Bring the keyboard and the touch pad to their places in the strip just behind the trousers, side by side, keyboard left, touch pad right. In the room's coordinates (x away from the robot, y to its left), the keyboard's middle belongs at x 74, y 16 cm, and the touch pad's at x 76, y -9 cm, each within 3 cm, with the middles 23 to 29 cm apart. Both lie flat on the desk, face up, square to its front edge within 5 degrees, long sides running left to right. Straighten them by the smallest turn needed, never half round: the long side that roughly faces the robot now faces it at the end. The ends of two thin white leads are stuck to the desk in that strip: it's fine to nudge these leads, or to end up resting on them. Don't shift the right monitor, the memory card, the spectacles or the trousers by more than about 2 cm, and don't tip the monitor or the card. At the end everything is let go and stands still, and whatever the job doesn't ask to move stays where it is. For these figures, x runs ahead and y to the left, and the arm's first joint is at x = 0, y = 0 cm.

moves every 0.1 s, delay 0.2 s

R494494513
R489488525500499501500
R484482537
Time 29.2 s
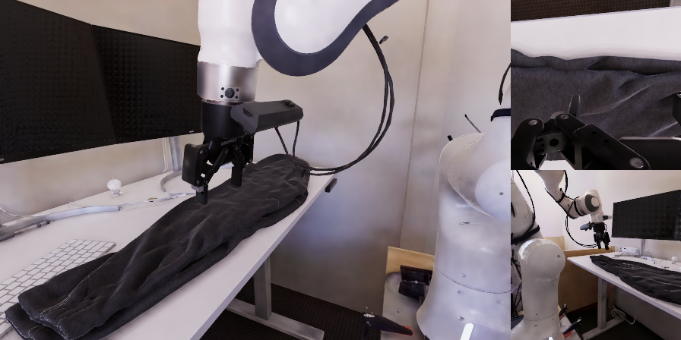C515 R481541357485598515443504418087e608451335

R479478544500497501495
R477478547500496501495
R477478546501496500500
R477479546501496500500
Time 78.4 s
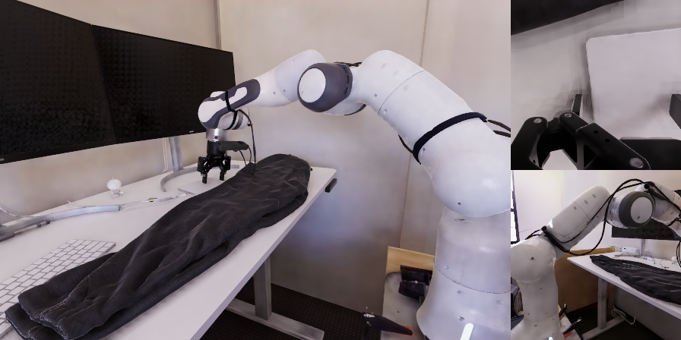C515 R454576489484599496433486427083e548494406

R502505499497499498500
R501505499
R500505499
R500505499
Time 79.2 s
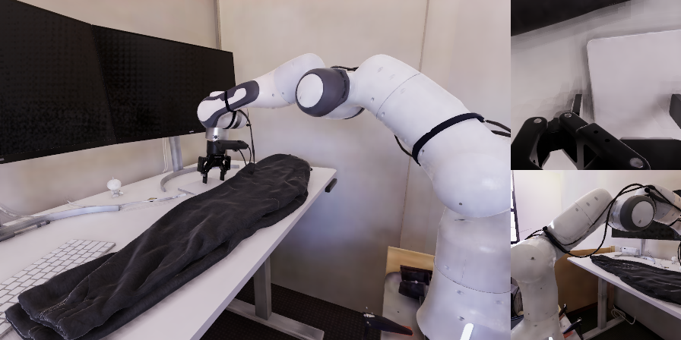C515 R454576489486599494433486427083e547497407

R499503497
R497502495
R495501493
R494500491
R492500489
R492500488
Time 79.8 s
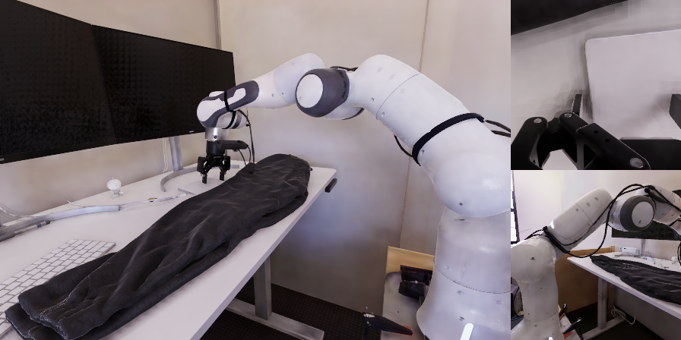C515 R454576489486599494433486427083e546497407

R491500487
R492500486
R491500486
R491500485
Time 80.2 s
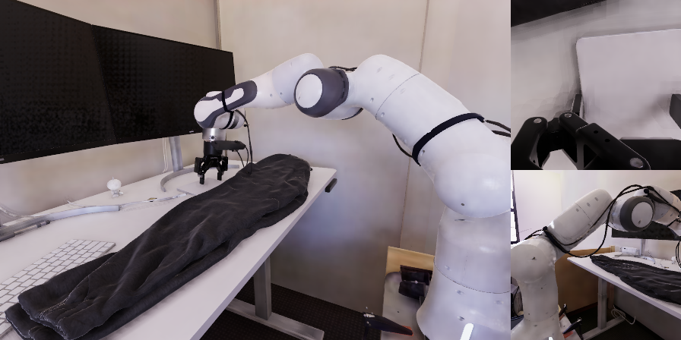C515 R451576486486599494434486426083e545497406

R492500484
R492500484
R492500484
R493500484
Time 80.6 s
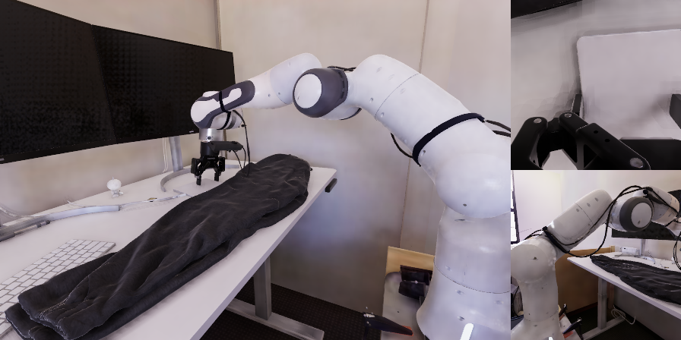C515 R449576484487599494434486426083e544497405

R493501484
R494501484
R494501484
R495502484
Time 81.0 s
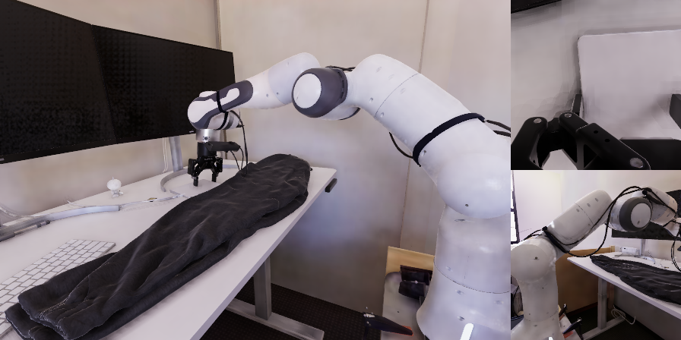C515 R447576481487599494434487426083e543497404

R495502483
R494502482
R493503480
R491503478
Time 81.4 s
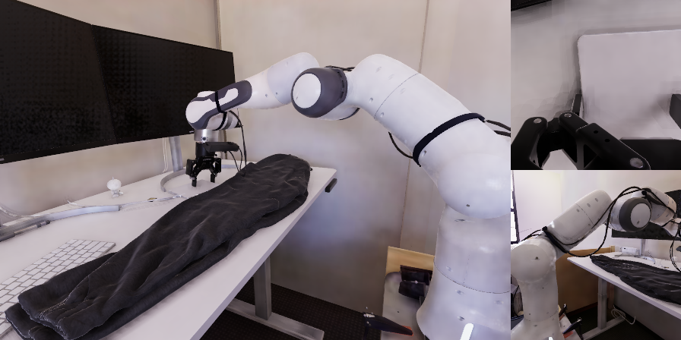C515 R446576480487599494434487426083e543497404

R490503476
R489503474
R490503474
R491503475
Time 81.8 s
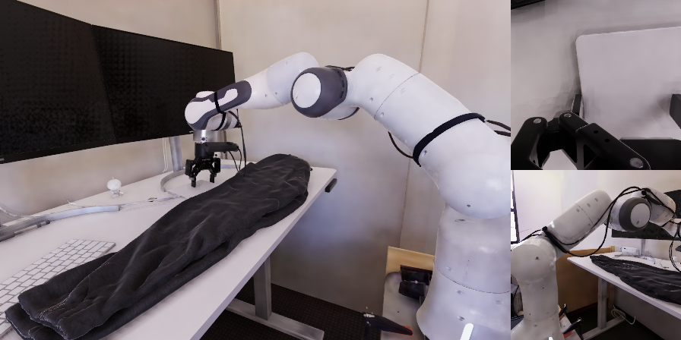C515 R445576480488599495433488426083e543497403

R491503476
R492503476
R492503476
R492503476
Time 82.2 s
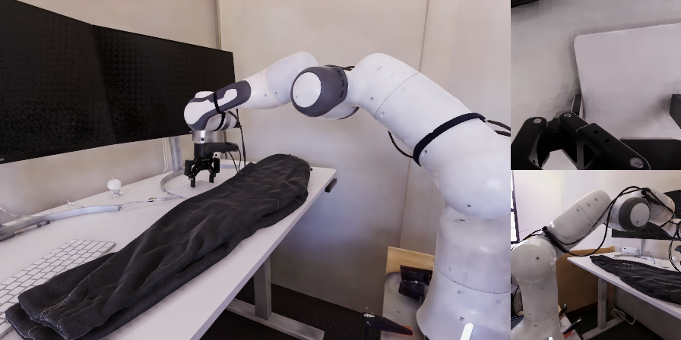C515 R445576479488599495434488426083e543496403

R492503476
R492503476
R491501476498502502500
R490500476498502502500
R490497476498503502500
R490495476499504503500
R490492477499504503500
R490489477500505504500
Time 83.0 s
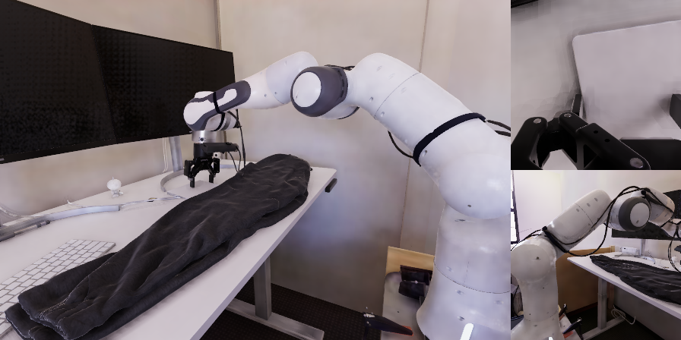C515 R444576479488599496432489427083e543496403

R491487478503505507500
R491485479507505510500
R494483478509505511500
R498482475510505512500
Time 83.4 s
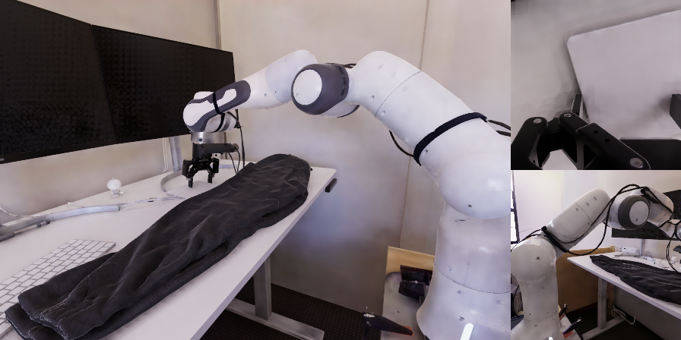C515 R442576480484599499430488430083e543494402

R502482474510505512500
R505482473511504512500
R507483473511504512500
R507483473511505511500
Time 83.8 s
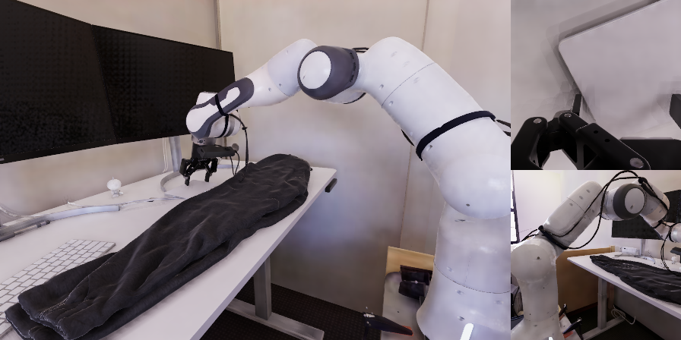C515 R439574481473596512428488431083e546486398

R507483473511505511500
R507483473512505512500
R508484472508501511500
R509484472505498510500
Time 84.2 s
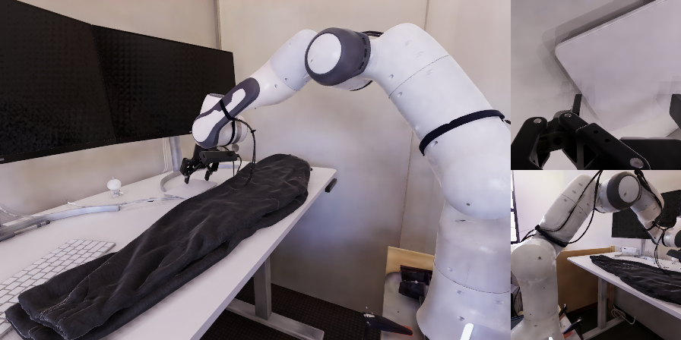C515 R438571482463590525427489433083e549480394

R511484472499494509494
R511483474495489508494
R516482482493487507491
R519481488493486507500
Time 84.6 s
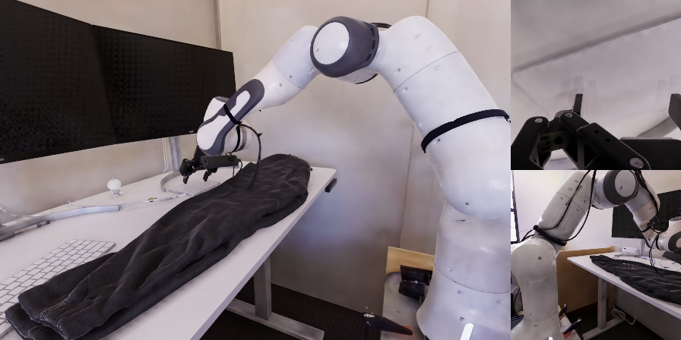C515 R437570478455585528429485431079e551476393

R519483488492485506492
R516484485492484506500
R513485484492484506493
R510486484493484506500
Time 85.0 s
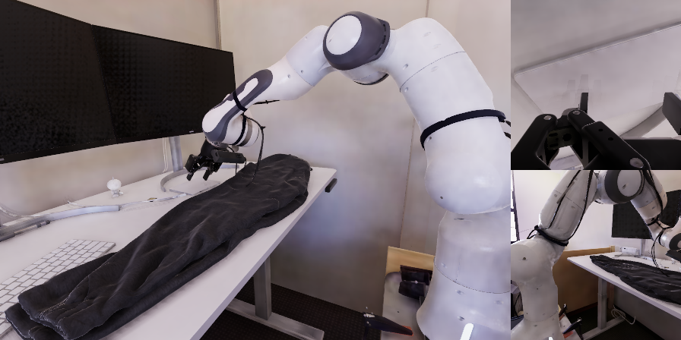C515 R440567477447584515439475425071e559475398

R506489487495488505500
R502491490497492504500
R499493492499495503500
R497493491500497503500
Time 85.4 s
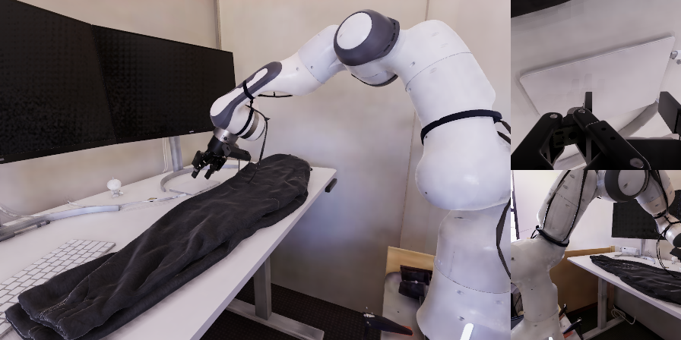C515 R444565475443582502450467420065e565474402

R498493492500497502500
R499492493
R501493495
R503495497
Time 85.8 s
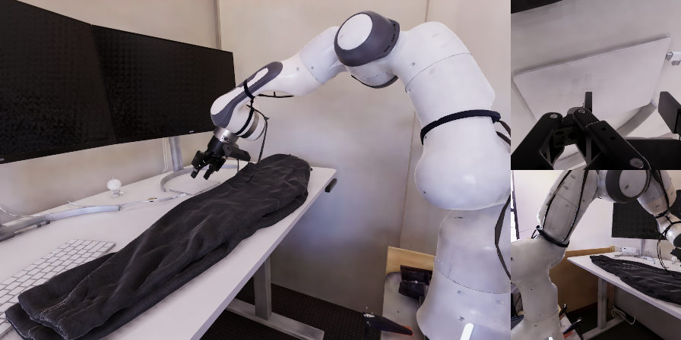C515 R443565474442581500453466419065e566475403

R504497497
R504498497
R504499497
R504499497
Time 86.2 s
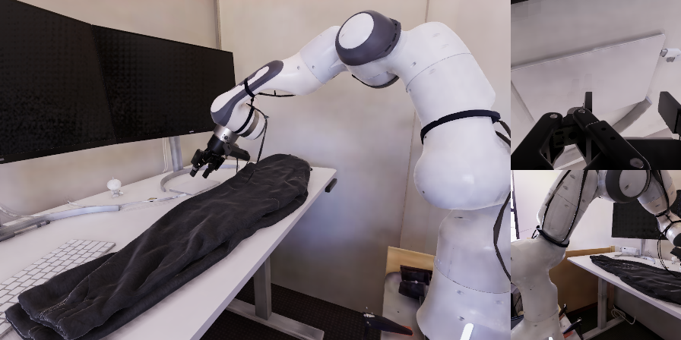C515 R442564474441580499454465418065e566475403

R504500497
R503500498
R503501499
hold
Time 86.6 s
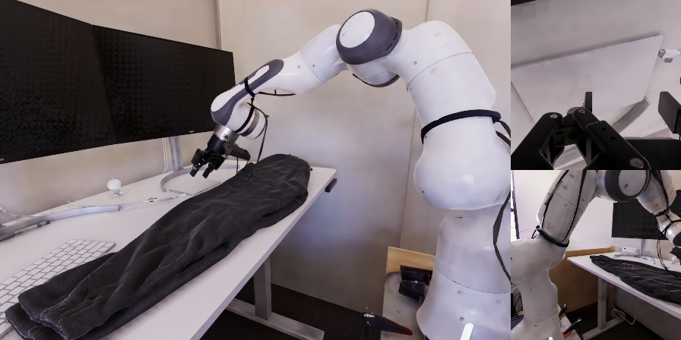C515 R443563473441581499454465418065e566474402

hold
hold
hold
hold
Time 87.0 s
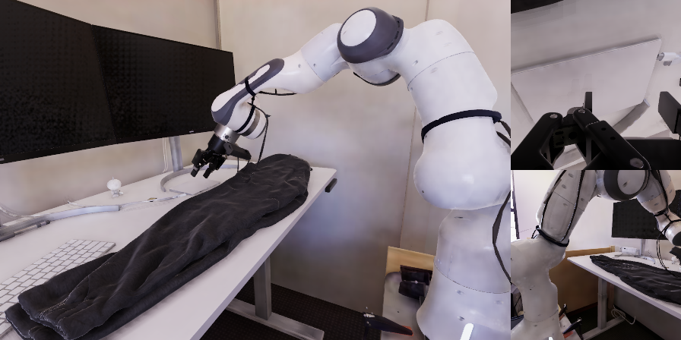C515 R444563473441581499454466418065e566474402

R488497510504501496500
R476495520508501492500
R468492525511501490500
R458491529512500489492
R453494533513500488492
R454499535512501488494
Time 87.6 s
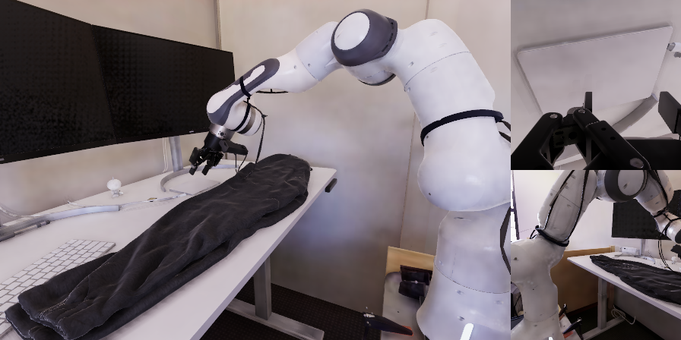C515 R441561476447585505452475416065e562475400

R453512538512501488500
R454521538512501489500
R462524532510501492500
R470531525507501495500
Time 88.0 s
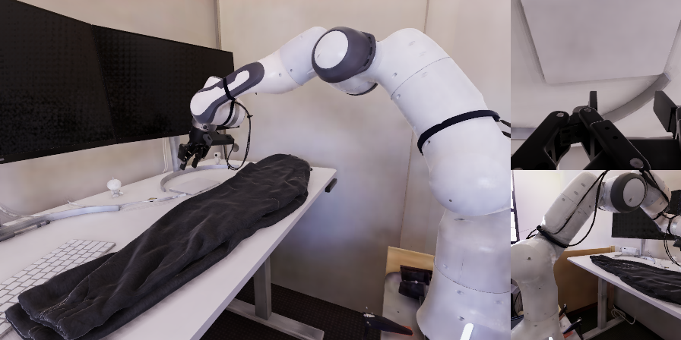C515 R431557483457589515450491414058e551482400

R479534519504501497500
R485533516503501498500
R489530513503501498500
R490526510503501498500
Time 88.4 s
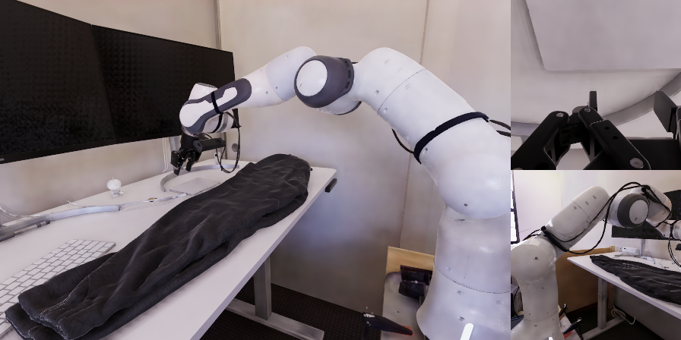C515 R424563487461590519450497413058e543493401

R490522508503501499500
R490520506503501499500
R490517506503501499500
R490517506503501499500
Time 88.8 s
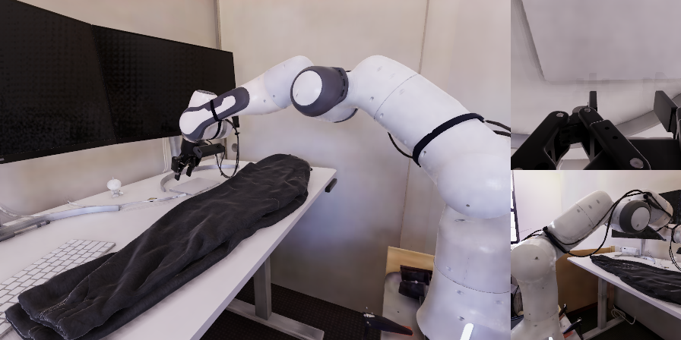C515 R424568489462590519450497413058e542497403

R490518507503501499500
R490520507503501499500
R491518506503501499500
R492516506503501499500
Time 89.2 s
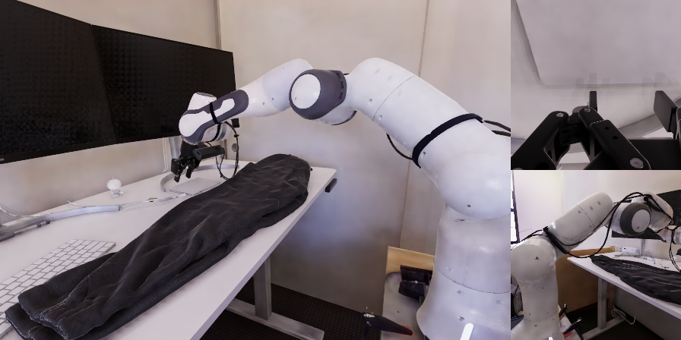C515 R423570489462591519450497413058e541499403

R492513506503501500500
R492511506503501500500
R492510506503501500500
R492509505503501500500
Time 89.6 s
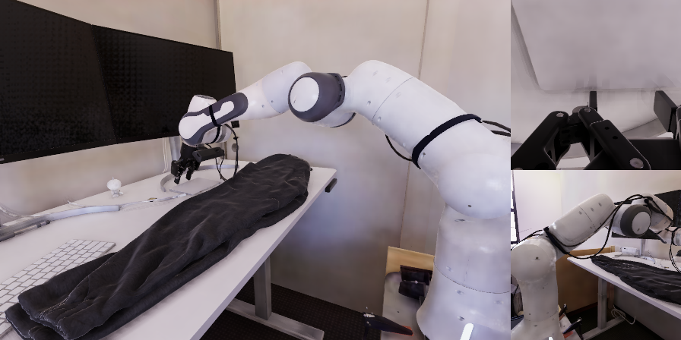C515 R423572489462591519450497413058e540501403

R494507504
R496503503
R498499503
R501499501
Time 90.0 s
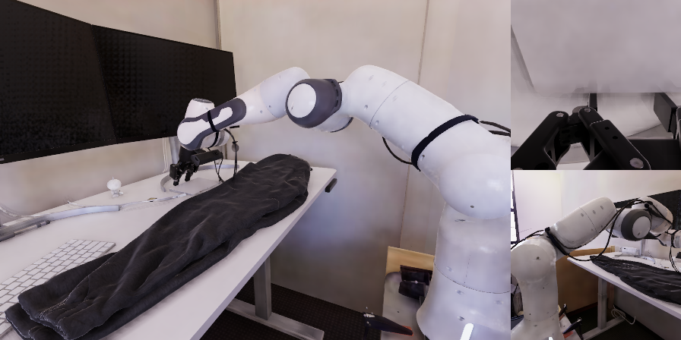C515 R421575490463590521450500414058e539504403

R502499501
R502499500
R502499499
R501499499
